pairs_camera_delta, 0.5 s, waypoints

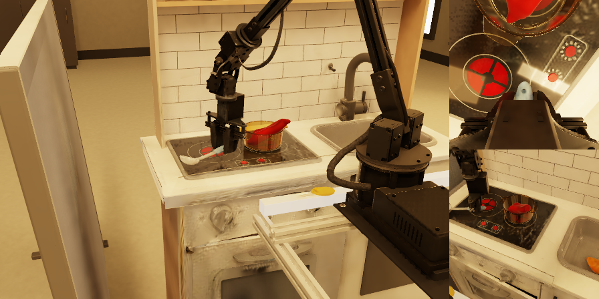R 0 -9 864, -4 92 38, 72 29 -64, 19. Camera 442, 1 -92 -40

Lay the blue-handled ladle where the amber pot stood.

position x=+2 y=+21 z=+6 rotation rx=-1.1 ry=+0.8 rz=+0.5 grip=+17
